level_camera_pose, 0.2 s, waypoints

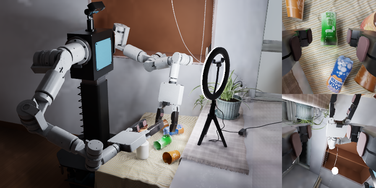R 65 700 1458, 62 -7 78, -77 17 62, 101. L 148 832 1653, -16 93 -33, -71 12 69, 101. Camera 943, 0 34 94, 100 0 0
R516675615562493578423517562101 L537708663484593467429512569101

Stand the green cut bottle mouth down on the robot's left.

L538711663485593468428512569102
